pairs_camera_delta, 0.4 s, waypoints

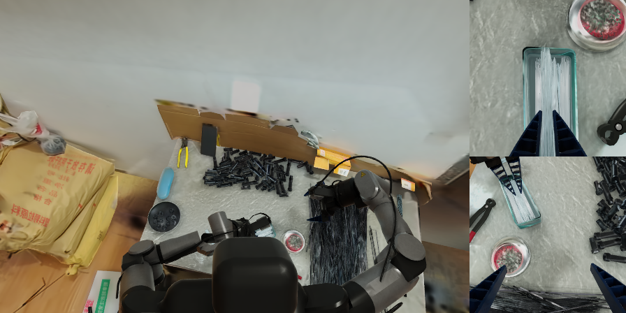R 292 199 1203, -60 39 70, 0 -87 49, 98. L 84 326 1266, 48 23 85, 41 80 -44, 12. Camera 1313, 2 -49 -87

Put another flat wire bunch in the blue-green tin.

R: position x=+0 y=+0 z=+0 grip=-1 | L: position x=-4 y=+6 z=+11 rotation rx=-2.1 ry=-3.8 rz=+2.1 grip=-12
